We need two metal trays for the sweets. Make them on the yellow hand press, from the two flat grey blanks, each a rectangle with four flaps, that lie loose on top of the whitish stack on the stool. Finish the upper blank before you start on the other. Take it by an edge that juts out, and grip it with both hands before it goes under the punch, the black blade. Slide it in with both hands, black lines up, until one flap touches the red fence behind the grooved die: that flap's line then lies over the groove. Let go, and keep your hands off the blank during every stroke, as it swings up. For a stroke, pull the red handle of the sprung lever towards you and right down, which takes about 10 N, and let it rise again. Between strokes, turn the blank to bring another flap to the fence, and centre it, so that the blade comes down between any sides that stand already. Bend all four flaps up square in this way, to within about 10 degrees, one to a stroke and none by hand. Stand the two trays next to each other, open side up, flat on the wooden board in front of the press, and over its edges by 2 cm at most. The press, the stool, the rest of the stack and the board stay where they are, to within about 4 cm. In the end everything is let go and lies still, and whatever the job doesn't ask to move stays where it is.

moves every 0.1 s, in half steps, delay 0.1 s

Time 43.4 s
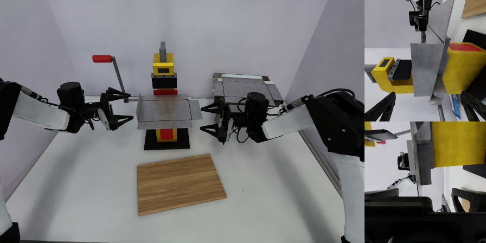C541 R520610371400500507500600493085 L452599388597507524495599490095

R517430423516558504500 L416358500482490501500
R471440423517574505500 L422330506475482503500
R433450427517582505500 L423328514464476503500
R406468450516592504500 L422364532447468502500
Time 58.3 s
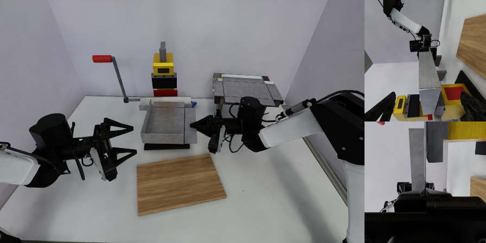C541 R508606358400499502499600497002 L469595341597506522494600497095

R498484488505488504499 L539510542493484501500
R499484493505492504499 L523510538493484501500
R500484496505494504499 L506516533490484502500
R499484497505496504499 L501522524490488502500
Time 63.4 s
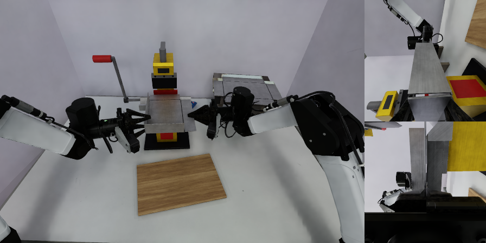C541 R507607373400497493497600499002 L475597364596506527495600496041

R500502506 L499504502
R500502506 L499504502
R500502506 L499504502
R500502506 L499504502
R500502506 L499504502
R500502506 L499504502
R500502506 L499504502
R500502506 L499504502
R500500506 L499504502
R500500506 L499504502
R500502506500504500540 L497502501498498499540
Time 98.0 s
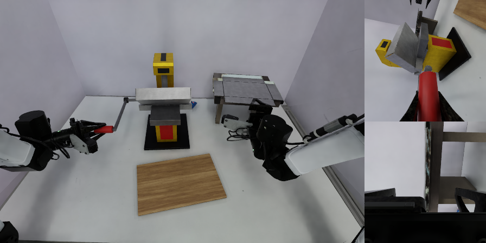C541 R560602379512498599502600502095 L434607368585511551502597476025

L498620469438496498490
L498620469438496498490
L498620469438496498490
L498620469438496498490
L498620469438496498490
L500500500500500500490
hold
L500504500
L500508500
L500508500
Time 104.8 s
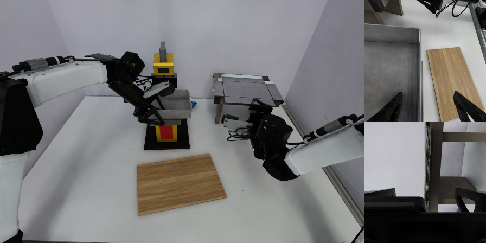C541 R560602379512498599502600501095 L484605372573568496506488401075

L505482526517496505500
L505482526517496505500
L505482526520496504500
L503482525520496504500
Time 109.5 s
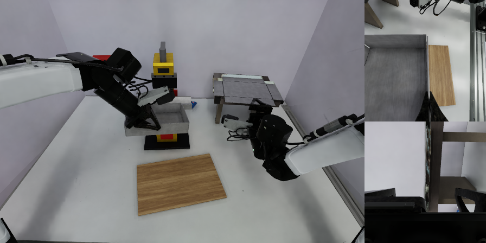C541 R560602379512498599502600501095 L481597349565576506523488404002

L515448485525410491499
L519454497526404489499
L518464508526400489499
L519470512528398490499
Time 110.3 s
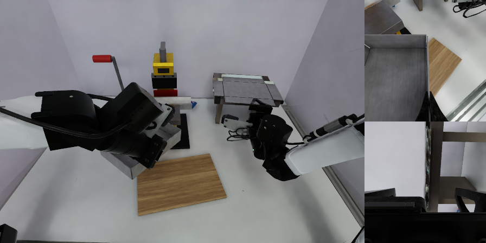C541 R560602379512498599502600501095 L483600329536578552584498445002

L523552555526392495499
L525556560528394494499
L522564563529408497499
L512574559529420499499
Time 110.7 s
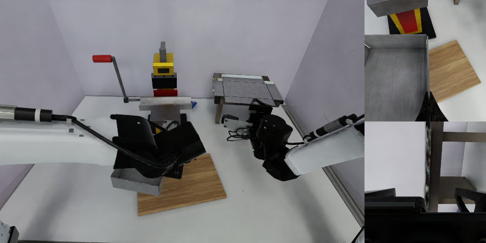C541 R560602379512498599502600501095 L488615331506578562599501489002

L501572546528444501499
L497566538525462502499
L498552532525480502499
L500546530525490502499
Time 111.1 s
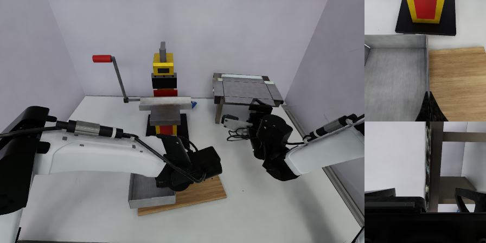C541 R560602379512498599502600501095 L489631333488577563599501517002

L497544529524496505499
L496542526522498509499
L497528527522500509499
L497516527522500509499
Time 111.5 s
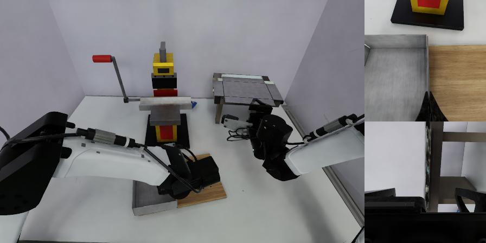C541 R560602379512498599502600501095 L489639334488576563598499520002

L497506523518500510499
L498504521516500509499
L499504519515500511499
L499504519513500510499
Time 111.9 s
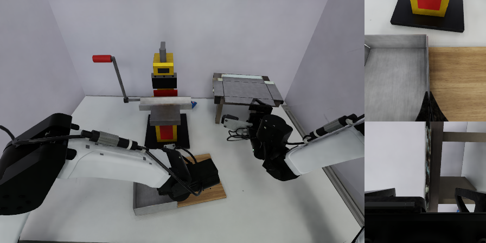C541 R560602379512498599502600501095 L489640335488574566598498521002

L499504517513502510499
L498502516513502510499
L498500514511502509499
L500498511508502508499
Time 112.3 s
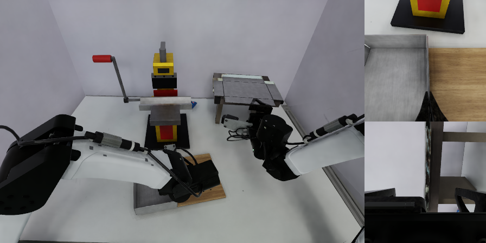C541 R560602379512498599502600501095 L489641336486572568598499521002

L500496506506502507499
L500494504
L499492502
L500492500
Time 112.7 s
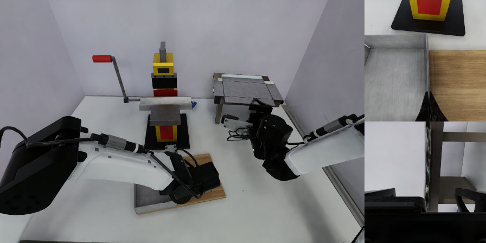C541 R560602379512498599502600501095 L488642337485570570598500521002

L502492501
L502492501
L502492501
L500494500
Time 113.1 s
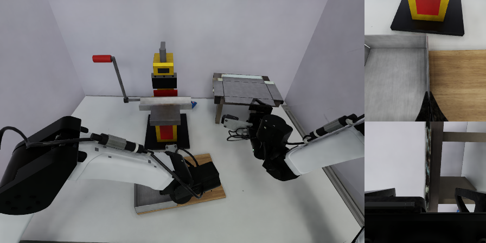C541 R560602379512498599502600501095 L489642337485570570598501520002

L500494500
L500494500
L500494500
L500496500
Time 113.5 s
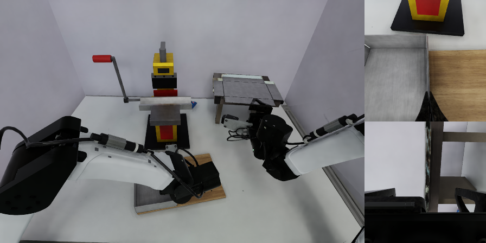C541 R560602379512498599502600501095 L489641337485570570598501520002

L502496501
L502496501
L502496501
L500496500
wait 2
R500500500500500500485 L501494503501500498540
R500500500500500500485 L501490503502500496540
R500500500500500500490 L504476502501500492540
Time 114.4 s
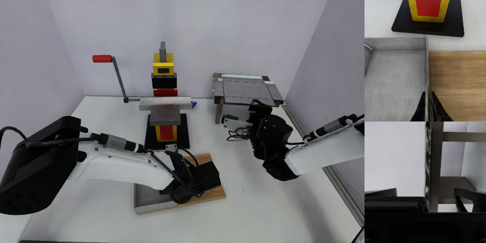C541 R560602379512498599502600501091 L488641338485569571598501520009

L508466497499500487522
L510434496501500477517
L512408496503500471507
L512390498503502467500
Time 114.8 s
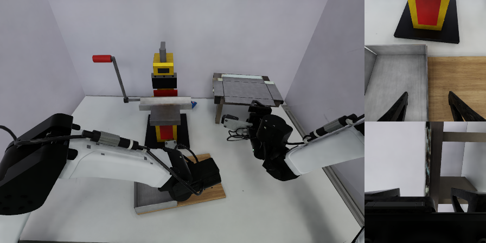C541 R560602379512498599502600501081 L489635339487567573598497520060

L507388499503504467500
R501502513 L492408499493524475500
R503504525 L477432499483540484500
R505506550 L456464501478570495500
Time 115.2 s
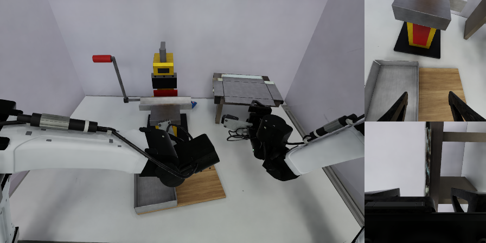C541 R560602379512498599502600502081 L490615339499564577597482516060

R507510572 L453484504477594499500
R506520578 L461500499491614501500
R502526572493496497500 L481502494505628498500
R496526550491494496500 L498500488530632495500
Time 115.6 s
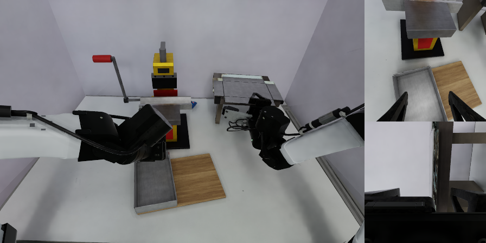C541 R562600388514495599501600505081 L474609343519570569598486486060

R494522536493494497500 L508494486546634493500
R493524521493494497500 L512484486566628493500
R494530515493496497500 L514472486579624492500
R495530513493498497500 L514464486594616493500
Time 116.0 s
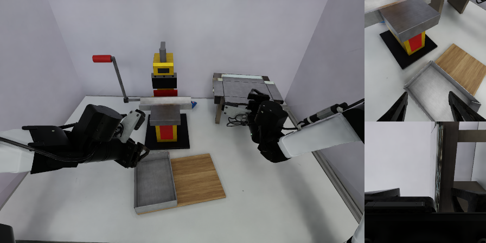C541 R561599393512495599501600505081 L465612344549562561580497440060

R497528512493498497500 L509458484604610495500
R497528512493498497500 L503454482614604497500
R497526512494498498500 L498450478619598500500
R498524510 L495448474627592503500
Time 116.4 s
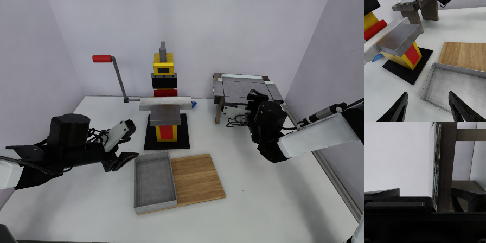C541 R561600393511496599501600503081 L460612348569543558550529418060

R500516506 L491450468630588506500
R501506503 L487460462631584513500
R500496500 L481464457632578516500
R500494500 L479464452631574518500
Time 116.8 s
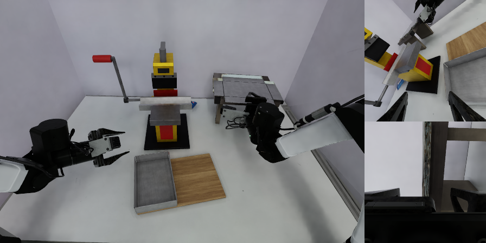C541 R561603394511499599503600501081 L455608351582522552523571433060

R500494500 L477468447629570519500
R500494500 L482474443610562515500
R500494500 L490478440592554514500
R501496498 L503484436562546508500
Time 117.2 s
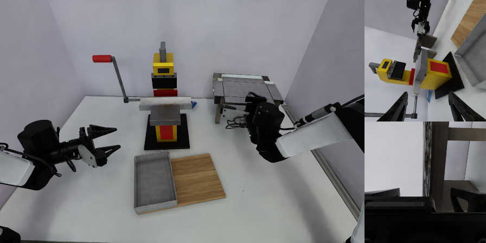C541 R561603394511499599503600501081 L449603352590508543504596474060

R501496498 L507488440539538505500
R501496498 L509496447521530502500
R501496498 L507504453511526500500
L504506458506522500500
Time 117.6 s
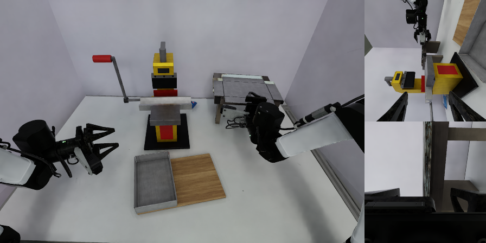C541 R561603394511499599502600501081 L450600349593503536499600493060

L504508458503522499500
R501496498 L503512462500520500500
L505510467498518499500
L506506474498514499500
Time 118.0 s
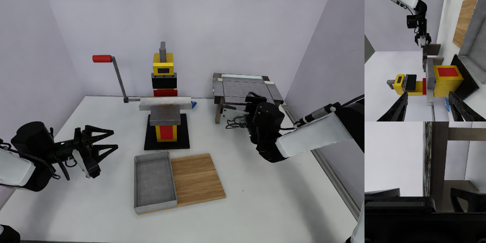C541 R561603394511499599502600501081 L450600347595503532499600496060

L505500483500510500500
L503500488
L502502496
hold
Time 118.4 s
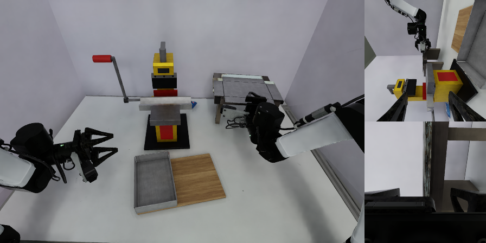C541 R561603394511499599502600501081 L451601344596502527499600497060

hold
hold
hold
R500498500500500500460 L499500502498498499510
R500498500500500500460 L499500502498498499510
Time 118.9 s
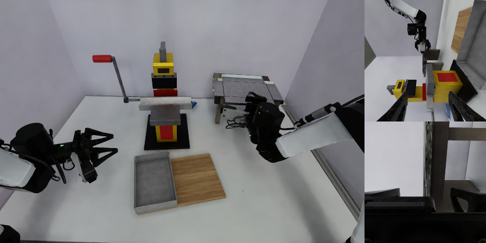C541 R561603394511498599502600501081 L451601344596502526499600497060

R500498500500500500460 L499500502498498499507
R500498500500500500460
R500498500500500500463
R500498500500500500483
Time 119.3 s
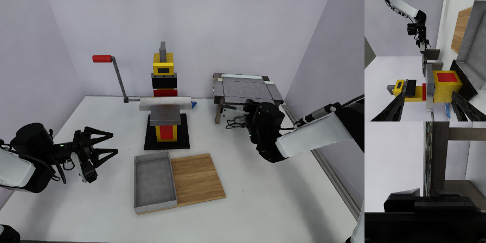C541 R561603394511498599502600501018 L451601344596502526499600496069

R500506500
R500506500
R500506500
R500496500
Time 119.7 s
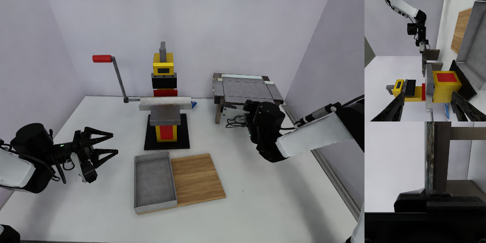C541 R561602394511497599501600503002 L451601344596502526499600495069

R500486500500500500499
R500464500504500502499
R500442500507500503499
R498424490512492503499
R498406480517484505499
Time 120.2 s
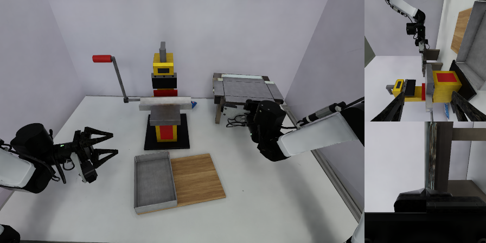C541 R561601394511499599501600501002 L451601344596502526499600495069

R492396451519466506499
R488392426521450507499
R477396398522434505499
R463400385522422505499
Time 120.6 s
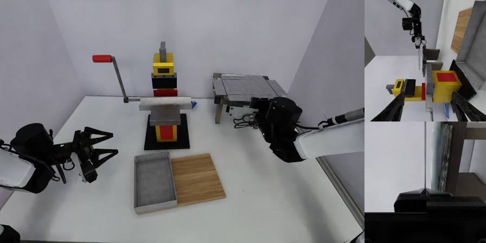C541 R562595388500500600501600500002 L451601344596502527499600495069

R443412377521414502499
R430422371519410501499
R414434373518408499499
R408446373516406498499
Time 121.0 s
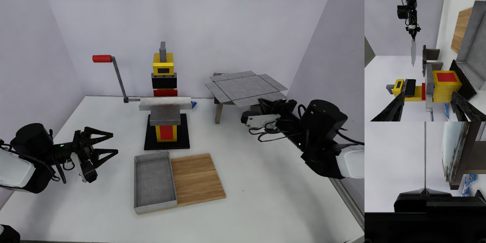C541 R559584367463496593498600504002 L451601344596502527499600495069

R399460384514406497499
R394472391512408496499
R387486408512410496499
R380492420512410498499
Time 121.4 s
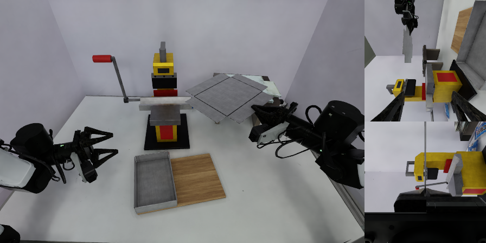C541 R549580353432495573497600505002 L451601344596502527499600496069

R365500444515410500499
R354494466518408503499
R352486491527412509499
R354484507530416512499
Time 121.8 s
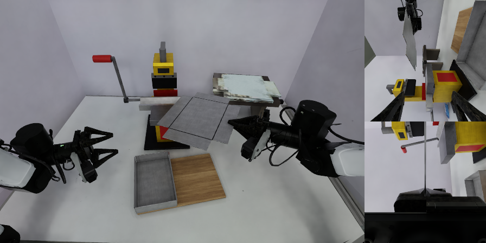C541 R531589345407502536500600494002 L451601344596502527499600496069

R374492517530430512499
R395506519526440511499
R432520513518458508499
R459530511515470506499
